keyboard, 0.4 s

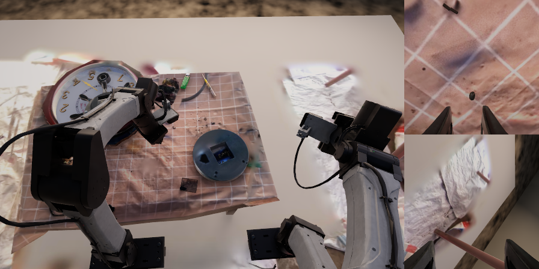R 360 528 298, 29 67 68, 25 -74 63, 58. L -172 663 342, 6 100 6, 72 0 -69, 26. Camera 702, -2 88 47, 100 2 0

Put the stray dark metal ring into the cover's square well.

L> d1 f9 s1 x1
